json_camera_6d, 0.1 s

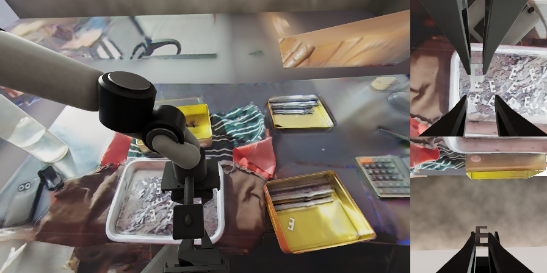R -16 181 337, -3 -53 85, -100 5 -1, 12. L -22 138 351, 3 80 60, -100 5 -1, 29. Base. Camera 590, -3 -58 -81
{"right": {"position": [-0.016, 0.181, 0.337], "rotation": [0.041, 0.849, 0.527, -0.999, 0.052, -0.006], "gripper": 0.012}, "left": {"position": [-0.022, 0.138, 0.351], "rotation": [0.036, 0.596, -0.802, -0.999, 0.049, -0.008], "gripper": 0.029}, "base": [0.000, 0.000, 0.000]}

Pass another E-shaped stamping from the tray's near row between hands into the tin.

{"right": {"position": [-0.001, 0.185, 0.325], "rotation": [0.038, 0.846, 0.532, -0.999, 0.049, -0.006], "gripper": 0.005}, "left": {"position": [-0.027, 0.127, 0.350], "rotation": [0.017, 0.609, -0.793, -0.999, 0.040, 0.009], "gripper": 0.029}, "base": [0.000, 0.000, 0.000]}
